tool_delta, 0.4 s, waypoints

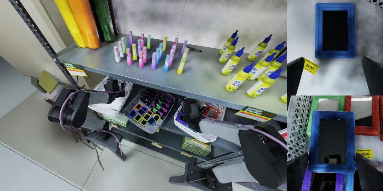R 328 636 381, 51 44 74, 82 1 -57, 73. L -212 656 544, -9 57 81, 99 0 11, 87. Camera 700, 0 79 62, 100 0 0

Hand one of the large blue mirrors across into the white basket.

R492500503501499499459 L500500500500500500500
